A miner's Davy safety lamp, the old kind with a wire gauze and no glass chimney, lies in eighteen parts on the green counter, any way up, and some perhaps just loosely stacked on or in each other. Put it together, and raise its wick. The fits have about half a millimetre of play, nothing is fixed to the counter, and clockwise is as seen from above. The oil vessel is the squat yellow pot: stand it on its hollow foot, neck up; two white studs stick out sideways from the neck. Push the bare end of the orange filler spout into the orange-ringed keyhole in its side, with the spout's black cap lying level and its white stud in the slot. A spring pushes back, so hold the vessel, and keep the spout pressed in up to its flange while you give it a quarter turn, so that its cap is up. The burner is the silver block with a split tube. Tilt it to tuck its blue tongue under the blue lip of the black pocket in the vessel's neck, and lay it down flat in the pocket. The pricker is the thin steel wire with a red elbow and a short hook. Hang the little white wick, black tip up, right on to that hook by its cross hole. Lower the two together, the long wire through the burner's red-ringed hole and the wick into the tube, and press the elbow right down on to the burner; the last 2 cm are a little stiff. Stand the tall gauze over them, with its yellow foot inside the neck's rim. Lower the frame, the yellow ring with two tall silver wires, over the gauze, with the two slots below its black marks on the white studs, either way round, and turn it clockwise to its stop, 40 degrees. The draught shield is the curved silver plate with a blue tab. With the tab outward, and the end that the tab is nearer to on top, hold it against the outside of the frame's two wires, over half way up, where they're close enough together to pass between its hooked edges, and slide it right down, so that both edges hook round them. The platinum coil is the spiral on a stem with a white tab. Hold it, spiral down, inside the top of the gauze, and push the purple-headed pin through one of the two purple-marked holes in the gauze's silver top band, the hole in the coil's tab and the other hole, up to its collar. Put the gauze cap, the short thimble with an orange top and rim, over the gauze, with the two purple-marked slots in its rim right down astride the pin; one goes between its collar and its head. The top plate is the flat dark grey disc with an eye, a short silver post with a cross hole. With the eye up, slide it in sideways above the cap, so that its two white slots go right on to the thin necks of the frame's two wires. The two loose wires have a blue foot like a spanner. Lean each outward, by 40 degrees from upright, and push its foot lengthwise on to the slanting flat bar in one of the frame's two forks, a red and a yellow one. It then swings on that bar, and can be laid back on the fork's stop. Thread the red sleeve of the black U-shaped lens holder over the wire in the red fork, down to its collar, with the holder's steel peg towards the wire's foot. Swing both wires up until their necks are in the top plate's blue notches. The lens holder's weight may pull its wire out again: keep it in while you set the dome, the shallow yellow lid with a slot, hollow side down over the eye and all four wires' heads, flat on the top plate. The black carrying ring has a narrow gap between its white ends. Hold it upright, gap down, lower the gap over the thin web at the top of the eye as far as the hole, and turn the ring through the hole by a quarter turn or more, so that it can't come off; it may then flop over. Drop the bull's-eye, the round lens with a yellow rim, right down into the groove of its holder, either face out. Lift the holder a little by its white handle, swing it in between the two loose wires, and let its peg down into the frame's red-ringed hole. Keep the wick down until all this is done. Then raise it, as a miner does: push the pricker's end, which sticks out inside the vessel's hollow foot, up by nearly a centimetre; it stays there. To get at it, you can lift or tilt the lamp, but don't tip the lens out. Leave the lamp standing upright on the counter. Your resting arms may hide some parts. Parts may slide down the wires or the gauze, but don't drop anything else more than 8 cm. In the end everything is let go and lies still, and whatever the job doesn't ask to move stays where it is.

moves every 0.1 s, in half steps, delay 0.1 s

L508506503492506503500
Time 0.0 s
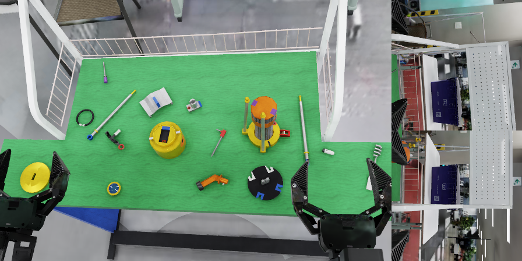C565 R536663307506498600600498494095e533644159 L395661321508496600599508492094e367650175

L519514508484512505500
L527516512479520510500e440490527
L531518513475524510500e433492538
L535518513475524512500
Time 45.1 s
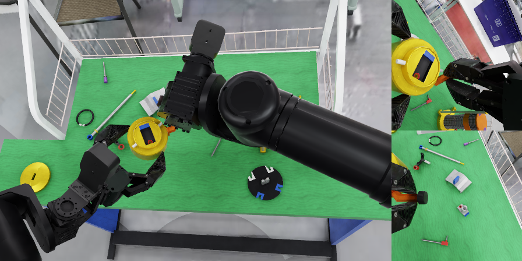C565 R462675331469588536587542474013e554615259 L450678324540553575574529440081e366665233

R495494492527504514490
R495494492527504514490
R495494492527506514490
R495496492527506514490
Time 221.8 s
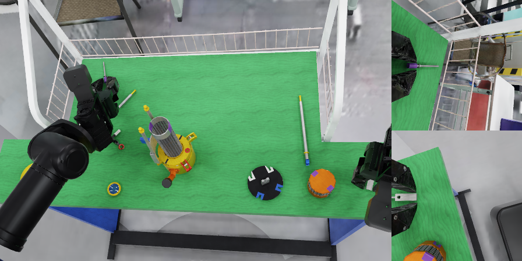C565 R561715300503600498407503536011e570612236 L404715385482553583598500521008e377659257

R500500500500498500490 L500504496500500500492
R500500500500498500490 L500504496500500500492
R500500500500500500490 L500504496498500502492
L500504496
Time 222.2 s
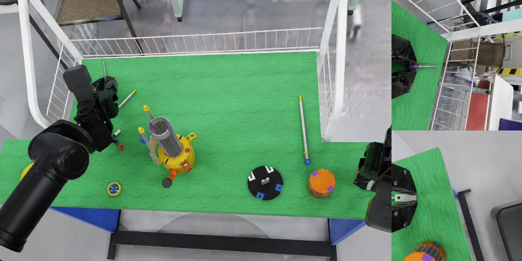C565 R561715300502600498407503536011e570612236 L404715385482553583598500521008e377659257

L500504498
L500504498
L500504496
L500504496
L500504498
L498504498
L500504496
L500504496
L500504498
L498504498
L498504496
L500504496
L500504498
L498504498
L498504496
L500504496
L500504498
L498504498
L498504496
L500504496
L500504498
L498504498
L498504496
L500504496
R500486500 L500488498
R500470500 L498472498
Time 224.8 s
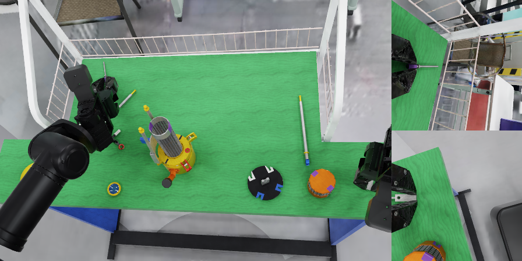C565 R561715300503600497407503536011e571611236 L405714385482553583598500521008e377659257

R502456502 L496458500
R500450504 L496452500
R499468506 L498470500
R499488506 L498488502
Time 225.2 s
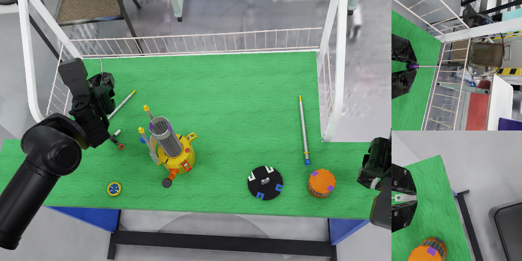C565 R561707299503600497407503537011e572609235 L405707385482553583598500521008e375659257

R498496502
R498496502
R500496502
R500496502
R500496502
R500496504
R500498504
R500498502
R498496502
R498496502
R500498502
R502498504
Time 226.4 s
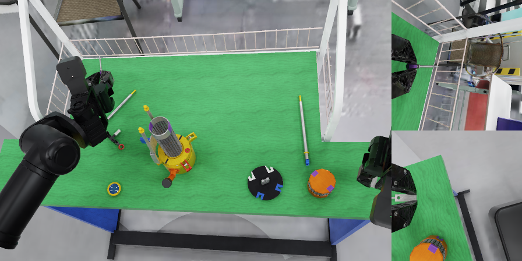C565 R561707299503600497407503536011e572609234 L404707385482553583598500521008e374659258

R500498504
R500498502
R498498502
R498498502
R500496504
R500496504
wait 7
R486484497497504510490 L505486488500510498492
R471466494492510519490 L510474473500520496492
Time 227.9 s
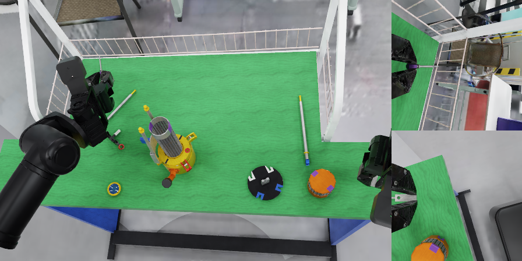C565 R559706299499600497407500537011e572608235 L405706384485553583598500518008e371658256

R462450497490514525490 L513460465498530496492
R450444498488516529490 L521456460498536494492
R452448500486518525490 L517452466500532496492
R452454500488516521490 L519462468498528498492
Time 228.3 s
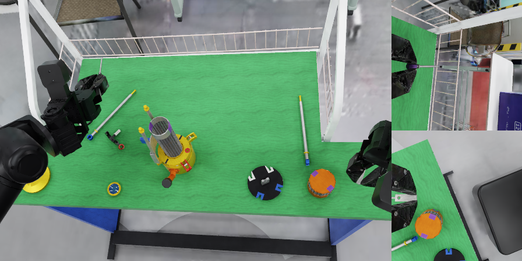C565 R549694299478597490414486548011e571607236 L407698376505555583600497496008e359655253

R460464499489514515490 L520468476498524496492
R458462501489512515490 L514470479498524496492
R450458502487514517490 L514470477498524498492
R448460504489514517490 L512468479498524498492
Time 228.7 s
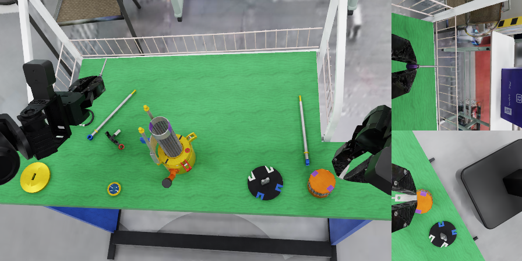C565 R538683300462591485423478560011e571606237 L410691371523557579597495476008e349649251

R446462504489514517490 L516468481498524498492
R448460504487514515490 L513468483498522498492
R446458504487514515490 L514468481498524498492
R466474503493508509490 L507478489500514498492
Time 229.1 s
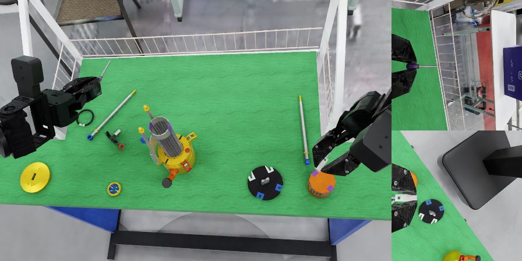C565 R527675302451585483432475569011e571605237 L412686367535558573592494461008e343644252

R466476503493508509490 L509478489500514498492
R452464506489512513490 L516476481498520498492
R444458507487512515490 L511470483498522500492
R462472505491508509490 L509480487500516498492
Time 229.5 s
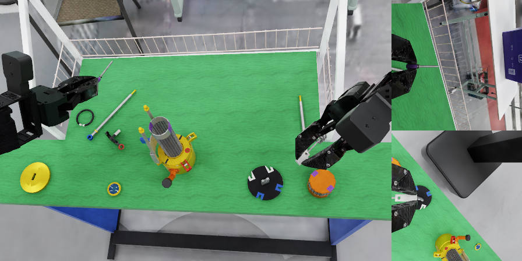C565 R518668304442579481441474576011e571605237 L414681364545558567586492449008e339639252

R462472507493508509490 L507480487500516498492
R449462510489512513490 L512478481498520498492
R441456513489514515490 L511470483500522500492
R460472507493508511490 L509480487500516500492
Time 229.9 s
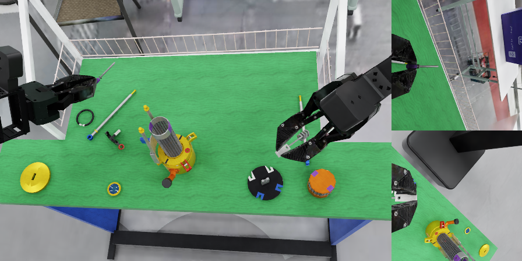C565 R509661306434573481449475582011e571604238 L416677361554558561579491439008e336635253

R460470507493508511490 L507482485498516500492
R449462512489514513490 L510478479498520498492
R441456515489514515490 L508472481500522498492
R461472509493508509490e496510504 L507482487500516498492
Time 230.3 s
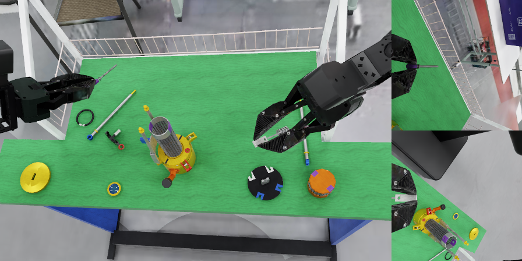C565 R500654308426565483459477588011e571603239 L418673357562559552569490429008e334630254

R459474509491508509490e497512506 L505480488500514500492
R447466512487512515490 L508478479498520500492
R439460513487512517490 L508472477500524498492
R464476507493508511490 L505482488500514498492
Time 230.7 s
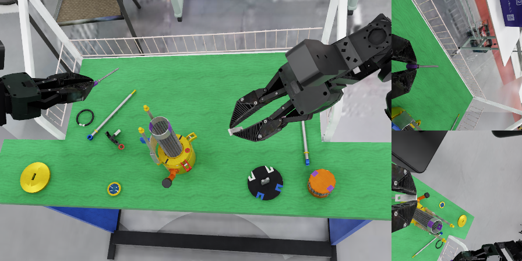C565 R490647311419556484469481593011e570604241 L419668353569558542558489419008e332626255

R463476509493508511490 L505482486498514498492
R449468516487512515490 L510474475498522498492
R439464515487512517490 L506470477500522500492
R439468517487514517490 L508468473500524498492
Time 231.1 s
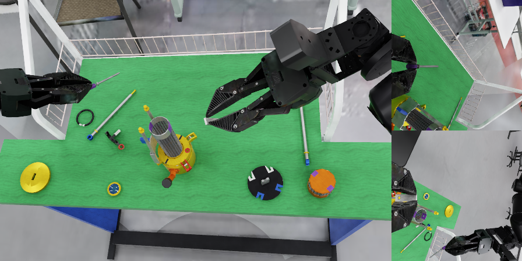C565 R481641314412547487478485596011e569605242 L420663348575558532547488413008e331623256

R439470519486514519490 L509466469500528496492
R445476515487512517490 L506472475500522498492
R445488515487512517490 L508470471498522498492
R437492519488514521490 L511462463498528496492
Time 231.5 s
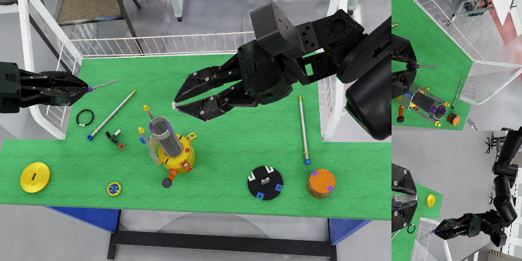C565 R469635319406533494490491599011e567607245 L422657342580557517530485406008e331620257

R447498514489512517490e487532509 L510468473500522496492
R449512512489512517490e485540507 L510470473500520498492
R445516519490514519490 L511466465498524496492
R447524512489510517490 L511464469498522496492
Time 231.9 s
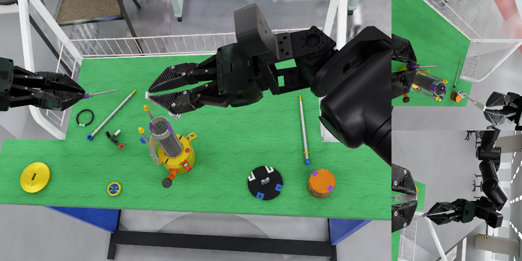C565 R457635324402520502501498600011e564613247 L424650335583555502513484402008e331618259

R468516507495506510490 L509482483498512498492
R490512501 L511482483500510498492
R498506500 L510482479498512496492
R500504500 L510480481500512496492e509506507
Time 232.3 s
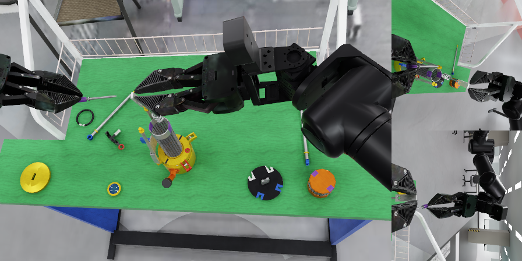C565 R454637325401515504504499600011e563616248 L426645330584554493503483402008e332618261

R500504500 L509484485500510498492
R500504498 L507486485498508498492
R498504498 L507488487498506498492
R498504498 L507490489500506498492
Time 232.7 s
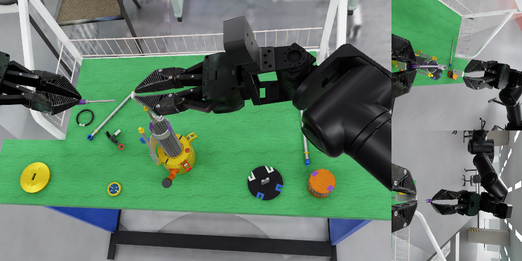C565 R454637325401515504504499600011e562616248 L427643328584553489498482402008e333618262

R498504498 L507490487500506498492
R500504498 L507490487498506498492
R500504498 L505492492
R500504498 L504496496
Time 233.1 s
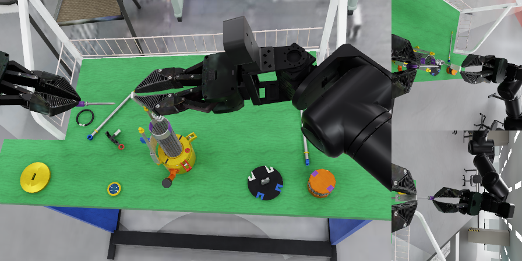C565 R454637325401515504504499600011e562616248 L427641326584552486495482402008e333618263

R500504498 L502500498
R500504498 L502500498
hold
hold
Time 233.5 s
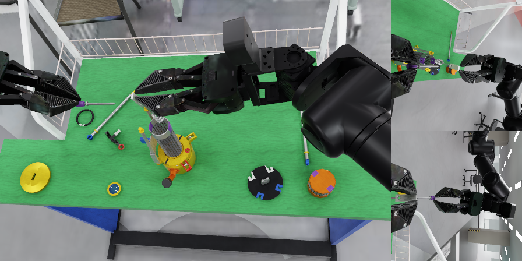C565 R454637325401515504504500600011e562617248 L427641326584552486495481402008e333618263

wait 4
R500504500498500504490 L506518500
R502508498499498508490 L510538499500502498492
R502512498499498508490 L510552497
R502512500499498508490 L508552497
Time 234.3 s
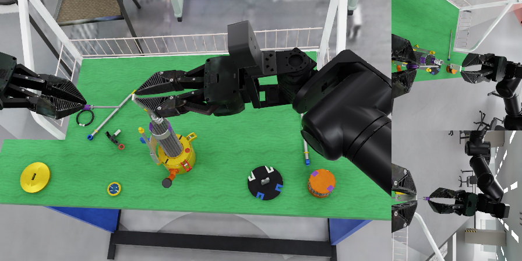C565 R454638324401511504504500600011e562618248 L429646326585551484493481402008e334620262

R502514498499498508490 L508548499500500498492
R502518500497500506490 L508548499
R500536498 L508550497
R498550498 L508550497500498498492
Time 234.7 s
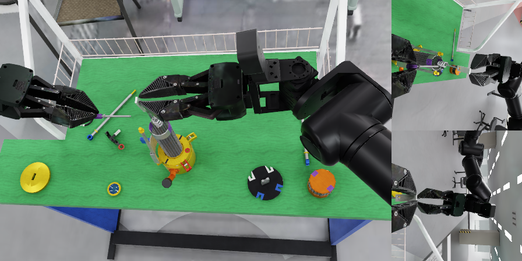C565 R454644324400506503503502600011e560623248 L431657326585550485493482402008e335624261

R500560498 L508546497
R500558500 L508542497
R500536500 L506522500
R500530500 L504518500
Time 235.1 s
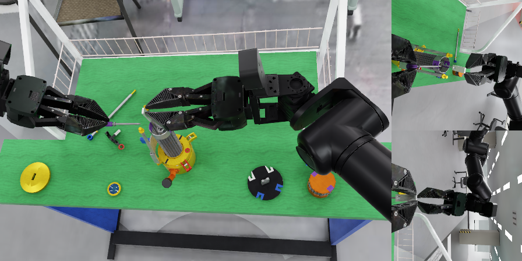C565 R454653324400507503503503600011e558626249 L433663325586549485493481402008e336627260

R500530500 L504520502
R498528498 L506518500
R498522498 L506518500
R496520500 L504518500
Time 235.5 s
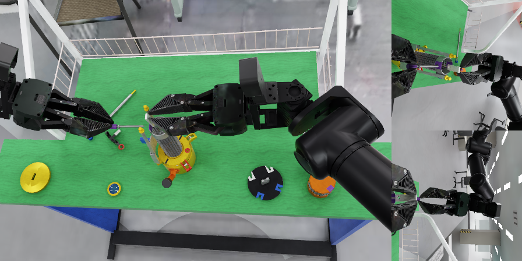C565 R454658324400506503503502600011e556629249 L434666325586549485493482402008e337628260

R496522500e488520499 L504520498
R498512498 L502512500
R500506502 L500506500
R498510502
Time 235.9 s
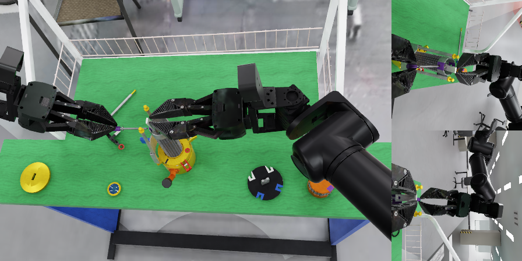C565 R453661324400507503503502600011e554632249 L434668325586549485493482402008e337629260

R498514500
R498514500
R498510500
R498506500
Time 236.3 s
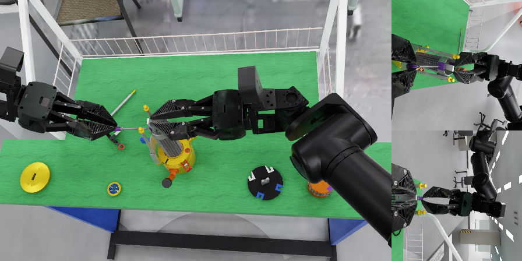C565 R453663324400506503503502600011e553632249 L434668325586549485493482402008e337629260

hold
hold
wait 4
R500500498502500502490 L502500500
L502500498
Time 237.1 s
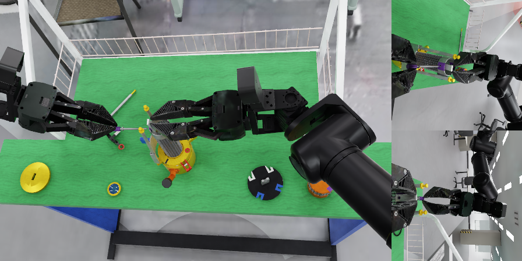C565 R453663324400506503503502600011e553633249 L434668325586549485493482402008e337629260

R500500500500498502490 L504500498
L504500498
R500496504502500504490 L508500497
R500496504 L510498497
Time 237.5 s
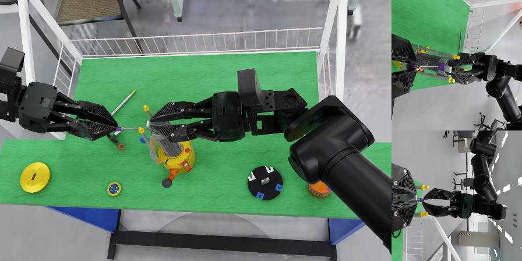C565 R453663324400505502502501600011e552634249 L435668325586549485494482402008e337629260

R500498502500500504490 L512498497
L512498497
L512498497
L512498499
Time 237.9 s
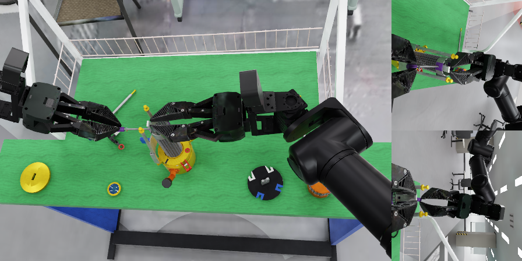C565 R452664323400503501501501600011e551635249 L437669325586549485494482402008e338630261

L512498499
L512498499
L514500499
L514500497
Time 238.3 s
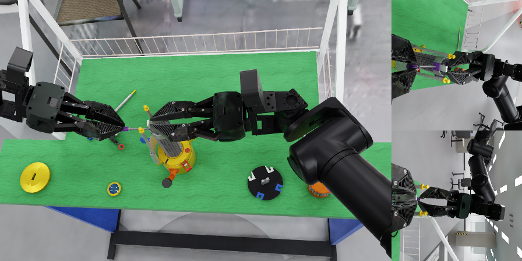C565 R453663324400503502502501600011e551635249 L439668325586549485494482402008e339630261

L514500497
L516500499
L512500499
L504500498
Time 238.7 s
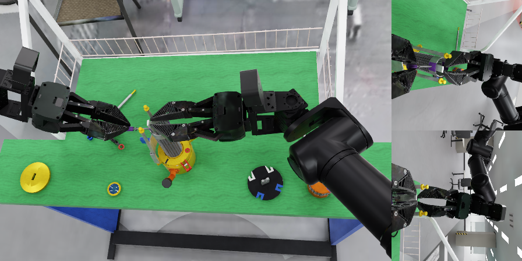C565 R453663324400503502502501600011e551635249 L442668325586549485494482402008e340631262

hold
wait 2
R500500500500500502514
R500500500500500502507
R500500500502500500505
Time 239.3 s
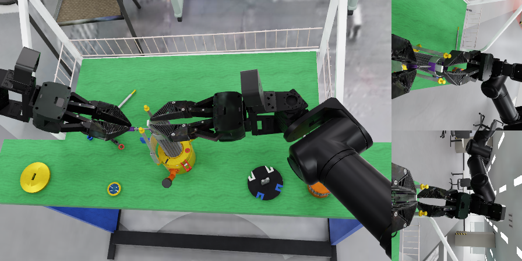C565 R452663324400502501501500600017e551635249 L442669324586549485493481402008e340631262

R502506500
R502506500
R502506500
R500504500
R500504500
R500504500
R500504500
R500504498
R502504498
R502504500
R502504500
R500504500
R500504500
R500504500
R500504500
R500504500
R500504500
hold
R514502499498500500540
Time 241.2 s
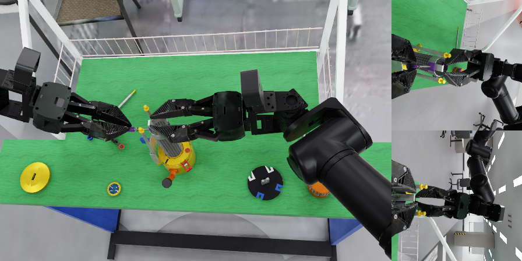C565 R453663324400502501501500600022e552635249 L442669324586549485493482402008e340631262

R526502498498500500540
R522504500500502496532
R508504499500502494514
R498502498500500494505
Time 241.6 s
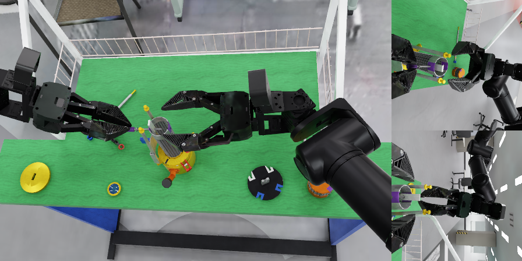C565 R456664324400505502502501600057e553634248 L442669324586549485493482402008e340631262

R496500498501500494500
R496502498501502492500
R498502498499502492500
R498500496500500494500
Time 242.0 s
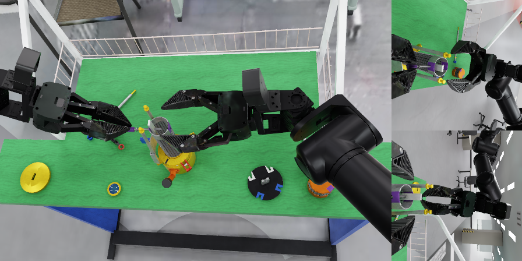C565 R455664324401510504504500600058e554632248 L442669324586549485493482402008e340631262

R496502496500500494500
R496502498499502492500
R498502498501502492500
R498500498501500492500
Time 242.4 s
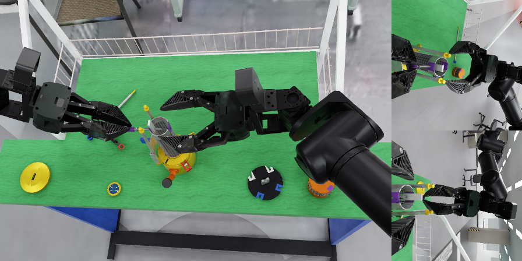C565 R455665324401515505505500600058e556630248 L442669324586549485493482402008e340631262

R496502496499500492500
R496504498
R498510498500500494500
R498514498
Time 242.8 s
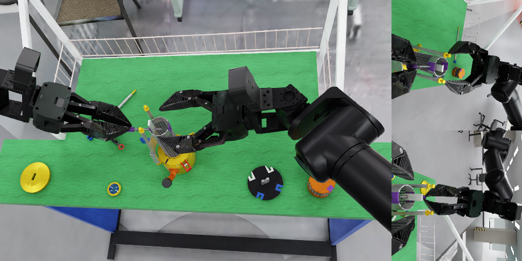C565 R454667324402520505505500600058e557629248 L442669324586549485493482402008e340631262

R498512498
R500514498
R500516498
R500518498
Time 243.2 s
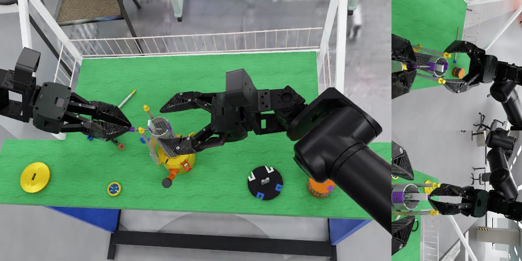C565 R454669324402521506506500600058e556629248 L442669324586549485493482402008e340631262

R500514496
R500508496
R500502496
hold
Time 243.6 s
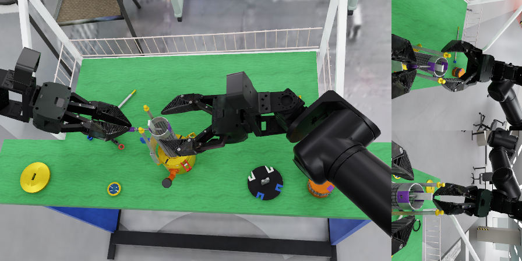C565 R454670324402521505506500600058e556630248 L442669324586549485493482402008e340631262

hold
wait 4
R500500500500500500460
R500500500500500500460
R500500500500500500460
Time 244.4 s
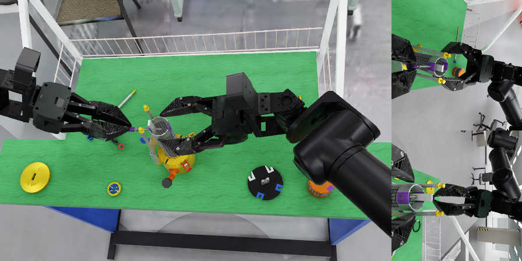C565 R454670324402521505505500600043e556630248 L442669324586549485494482402008e340631262

R500500500500500500460
R500500500500500500460
R500500500500500500460
hold
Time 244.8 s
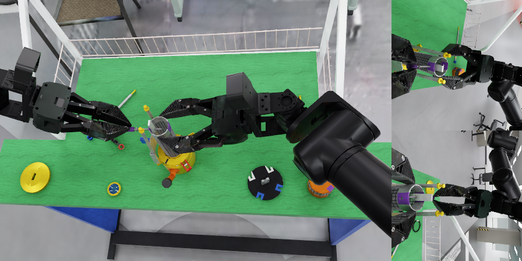C565 R454670324402521505505500600043e556630248 L442669324586549485493482402008e340631262

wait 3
L508500499500496498492
L514500499500494498492
L518502497500494496492
L516502497500494496492
L512500499
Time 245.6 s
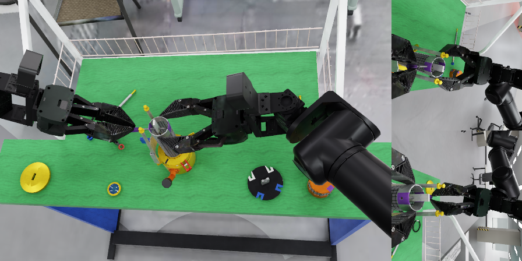C565 R454670324402521505505500600043e556630248 L445669324587547489497481402008e340632261

L508500499
L506500500
L504500500
L504500500500498500492
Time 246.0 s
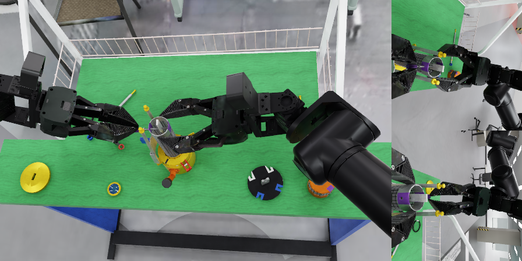C565 R454670324402521505505500600043e556630248 L446669324587547489498481402008e340633261

L504502500500498498492
L502502500500500494492
L502502500500504496492
L502500502500506498492
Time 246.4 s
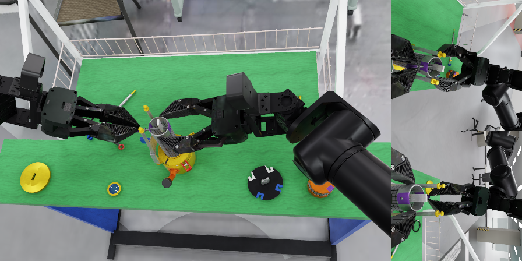C565 R454670324402521505505500600043e556630248 L446669324588545489497481402008e341633261

L502500502500506504492
L504498500501502508492
L504498500500496506492
L504500498500494502492
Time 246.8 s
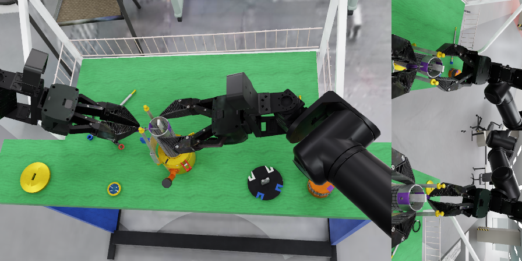C565 R454670324402521505505500600043e556630248 L446669324586549488497481402008e341633262

L504500498500496498492
L502502500500500496492
L504502500
L504502500
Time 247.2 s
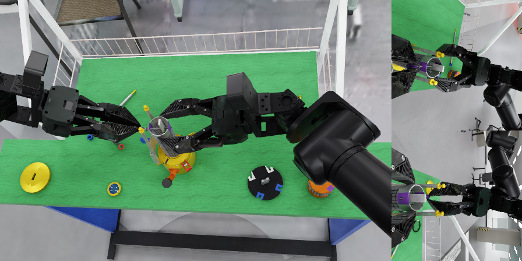C565 R454670324402521505505500600043e556630248 L447669324587548489498481402008e341633262

L506500500
L508500499
L506502500
hold
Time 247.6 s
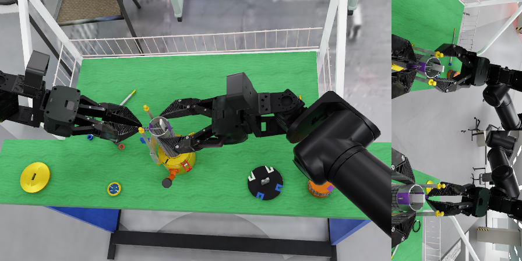C565 R454670324402521505505500600043e556630248 L447669324587547489498481402008e341633262

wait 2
L506500500
L510500499
L506500500
L502500498
